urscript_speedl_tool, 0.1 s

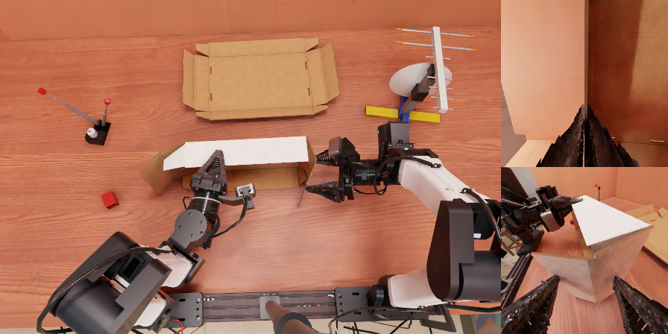R 134 762 246, -93 35 9, 17 20 96, 71. L -80 715 270, 19 -1 98, 0 100 1, 2. Camera 885, -1 95 33, 100 1 0

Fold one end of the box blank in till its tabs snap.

speedl(in_tool([-0.003, 0.000, -0.010, -0.05, -0.02, 0.02]), a=5) # right
rq_move(55) # right
speedl(in_tool([0.000, 0.000, 0.000, 0.00, 0.00, 0.00]), a=5) # left
rq_move(255) # left
